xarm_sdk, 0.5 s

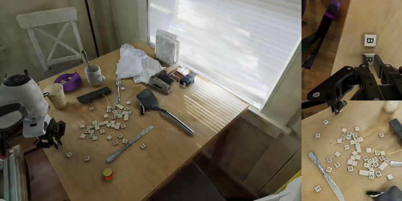R 223 225 24, 0 0 -100, 88 48 0, 17. Camera 352 -373 732, 33 63 -70, 88 -48 -1
arm.set_servo_cartesian([223.4, 224.9, 24.4, 179.9, 0.2, 118.6])
arm.set_gripper_position(163)

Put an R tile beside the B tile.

arm.set_servo_cartesian([221.7, 227.6, 16.4, 179.9, 0.3, 117.3])
arm.set_gripper_position(4)
